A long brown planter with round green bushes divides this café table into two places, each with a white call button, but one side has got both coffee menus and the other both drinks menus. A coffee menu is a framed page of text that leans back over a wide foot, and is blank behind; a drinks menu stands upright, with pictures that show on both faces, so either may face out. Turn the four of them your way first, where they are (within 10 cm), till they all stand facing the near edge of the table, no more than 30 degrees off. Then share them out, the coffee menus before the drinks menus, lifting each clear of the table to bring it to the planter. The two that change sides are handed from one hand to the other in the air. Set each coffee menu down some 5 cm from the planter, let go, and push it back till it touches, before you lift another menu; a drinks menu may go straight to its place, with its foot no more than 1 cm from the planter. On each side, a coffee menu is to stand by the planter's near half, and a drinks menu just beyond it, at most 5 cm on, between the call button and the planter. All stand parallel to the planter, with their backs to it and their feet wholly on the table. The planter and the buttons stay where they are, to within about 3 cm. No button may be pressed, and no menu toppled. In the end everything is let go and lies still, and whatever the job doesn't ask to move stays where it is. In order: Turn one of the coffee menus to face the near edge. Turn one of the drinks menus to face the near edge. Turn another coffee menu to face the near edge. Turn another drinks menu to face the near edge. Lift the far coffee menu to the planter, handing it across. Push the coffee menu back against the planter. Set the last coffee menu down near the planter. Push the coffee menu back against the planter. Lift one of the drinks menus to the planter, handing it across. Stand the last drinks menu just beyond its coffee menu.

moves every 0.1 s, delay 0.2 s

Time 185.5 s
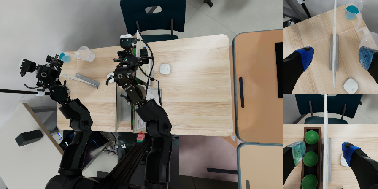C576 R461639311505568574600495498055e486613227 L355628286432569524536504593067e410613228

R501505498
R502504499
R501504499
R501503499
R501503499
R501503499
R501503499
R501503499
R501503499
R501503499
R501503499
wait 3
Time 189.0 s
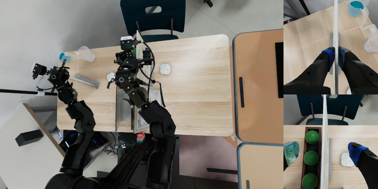C576 R462636308503565576600497499074e491615225 L353641285431569523536505593003e410618226

R528477484511499500500e524518482 L523473512502511502498
R526480486510500499500e517519482 L526483511501512501498
R526484485508500500500 L530488512500513500498
R527481486509500499500 L532489513500514500498
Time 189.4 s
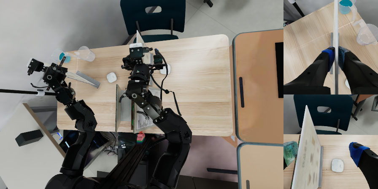C576 R474627302503552586600496499076e504620219 L361632288436571531548505587003e413616226

R523485489507501499500 L527492511500512500498
R515489492505500500500e504510489 L527492512501512500498
R511491494505499500500e500512490 L530492513501514501498
R510494495504500500500 L527494511500512501498
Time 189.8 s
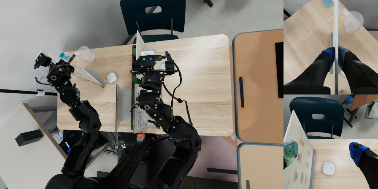C576 R484621298504543590600495498076e511624213 L373631293445573540564505577003e418616226

R504496497 L529495510500512501498
R503496499 L531495510500514502498
R501497500 L529495509500513502498
R501498500e492506500 L528494507501512502498
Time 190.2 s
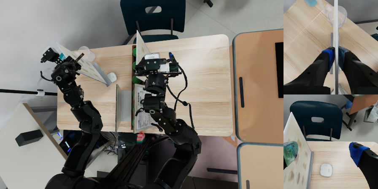C576 R486620296503540592600495499076e511627210 L385630297455575549577505564003e418617225

R501498500e491507500 L533493507502514502498
R498500500 L531494506502513502498
L529493503502513503498
L533491501503514502498
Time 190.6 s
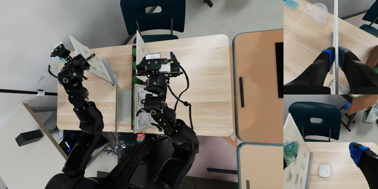C576 R487619296504539592600494498076e510628210 L398630300465575556587504548003e418619224

L530492501503512501498
L529492498504513502498
L532491495505515502498
Re493504501 L528493495505512501498
